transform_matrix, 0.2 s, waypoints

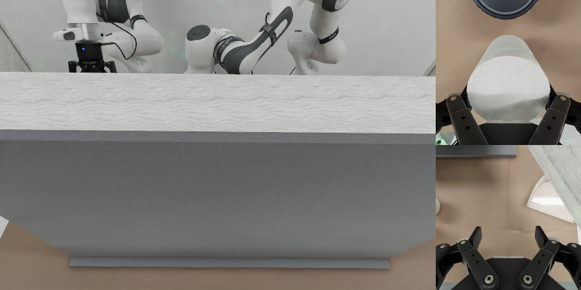R 374 -447 273, 47 0 -88, 0 -100 0, 87. L 355 -80 144, 0 2 -100, -22 -98 -2, 76. Camera 1055 -30 879, -60 0 -80, -1 100 1
right matrix: 0.881 0.002 0.473 0.374 0.002 -1.000 0.002 -0.447 0.473 -0.001 -0.881 0.273; gripper: 0.087
left matrix: 0.976 -0.219 0.003 0.355 -0.219 -0.976 0.017 -0.080 -0.001 -0.017 -1.000 0.144; gripper: 0.076

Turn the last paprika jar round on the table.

right matrix: 0.881 0.002 0.473 0.374 0.002 -1.000 0.002 -0.446 0.473 0.000 -0.881 0.273; gripper: 0.088
left matrix: 0.861 -0.508 -0.006 0.398 -0.508 -0.861 -0.001 -0.015 -0.004 0.003 -1.000 0.163; gripper: 0.036
